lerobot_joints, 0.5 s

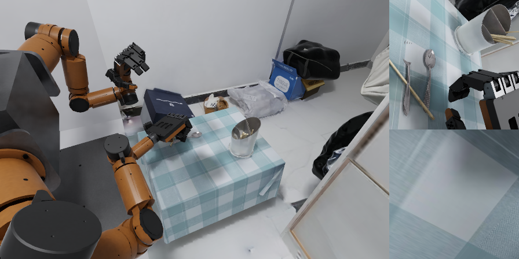R joints 136 -105 25 74 126 69 61, 440 0 55, 22 -3 -98, -96 15 -22, 25, tips -95 -80 142, -88 -103 145, -63 -119 143, -37 -90 43, -19 -109 35. L joints -81 -101 -108 108 -142 -78 -60, 340 167 305, 29 -82 -50, 59 -26 77, 84, tips -95 67 155, -127 154 153, -103 174 151, -37 90 43, -19 109 35. Camera 223 -673 794, 30 65 -70, 91 -42 0
{"right_j1.pos": 136.0, "right_j2.pos": -105.3, "right_j3.pos": 25.4, "right_j4.pos": 74.1, "right_j5.pos": 126.2, "right_j6.pos": 68.6, "right_j7.pos": 60.6, "right_grip.pos": 17, "right_thumb_x.pos": -95.2, "right_thumb_y.pos": -80.4, "right_thumb_z.pos": 142.3, "right_index_x.pos": -87.9, "right_index_y.pos": -103.2, "right_index_z.pos": 144.6, "right_middle_x.pos": -63.2, "right_middle_y.pos": -119.1, "right_middle_z.pos": 143.0, "right_ring_x.pos": -37.0, "right_ring_y.pos": -90.1, "right_ring_z.pos": 42.5, "right_little_x.pos": -18.9, "right_little_y.pos": -108.8, "right_little_z.pos": 34.6, "left_j1.pos": -81.1, "left_j2.pos": -100.6, "left_j3.pos": -108.2, "left_j4.pos": 107.9, "left_j5.pos": -141.9, "left_j6.pos": -77.7, "left_j7.pos": -59.9, "left_grip.pos": 56, "left_thumb_x.pos": -95.5, "left_thumb_y.pos": 67.0, "left_thumb_z.pos": 155.0, "left_index_x.pos": -126.9, "left_index_y.pos": 153.9, "left_index_z.pos": 152.5, "left_middle_x.pos": -103.0, "left_middle_y.pos": 174.3, "left_middle_z.pos": 150.7, "left_ring_x.pos": -36.6, "left_ring_y.pos": 90.4, "left_ring_z.pos": 42.9, "left_little_x.pos": -18.8, "left_little_y.pos": 109.4, "left_little_z.pos": 34.7}

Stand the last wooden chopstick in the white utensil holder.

{"right_j1.pos": 135.2, "right_j2.pos": -106.3, "right_j3.pos": 24.5, "right_j4.pos": 74.1, "right_j5.pos": 128.5, "right_j6.pos": 72.4, "right_j7.pos": 60.6, "right_grip.pos": 16, "right_thumb_x.pos": -94.8, "right_thumb_y.pos": -80.4, "right_thumb_z.pos": 142.3, "right_index_x.pos": -88.1, "right_index_y.pos": -103.4, "right_index_z.pos": 144.6, "right_middle_x.pos": -63.4, "right_middle_y.pos": -119.4, "right_middle_z.pos": 143.2, "right_ring_x.pos": -37.1, "right_ring_y.pos": -90.2, "right_ring_z.pos": 42.3, "right_little_x.pos": -19.1, "right_little_y.pos": -109.2, "right_little_z.pos": 34.7, "left_j1.pos": -81.1, "left_j2.pos": -100.6, "left_j3.pos": -108.2, "left_j4.pos": 107.9, "left_j5.pos": -141.9, "left_j6.pos": -77.7, "left_j7.pos": -59.9, "left_grip.pos": 56, "left_thumb_x.pos": -94.7, "left_thumb_y.pos": 67.8, "left_thumb_z.pos": 154.2, "left_index_x.pos": -127.2, "left_index_y.pos": 154.2, "left_index_z.pos": 152.4, "left_middle_x.pos": -103.6, "left_middle_y.pos": 175.0, "left_middle_z.pos": 150.5, "left_ring_x.pos": -36.6, "left_ring_y.pos": 90.4, "left_ring_z.pos": 43.0, "left_little_x.pos": -18.8, "left_little_y.pos": 109.4, "left_little_z.pos": 34.8}
